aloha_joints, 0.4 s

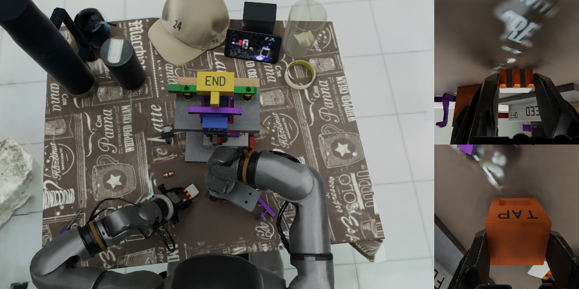R joints -102 -19 95 14 -51 -68 26, 223 10 39, 1 1 -100, -89 46 -1, 44. L joints -27 79 -48 -41 110 -40 -10, 209 99 16, 39 -47 -79, 77 63 0, 29. Camera 103 1 873, 27 2 -96, 1 -100 -2
[-0.469, 1.378, -0.845, -0.710, 1.925, -0.701, -0.178, 0.35, -1.780, -0.327, 1.653, 0.244, -0.891, -1.190, 0.461, 0.54]

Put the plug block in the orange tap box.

[-0.428, 1.547, -0.701, -0.717, 1.504, -0.564, -0.139, 0.00, -1.883, -0.530, 1.611, -0.042, -0.641, -1.120, 0.584, 0.00]
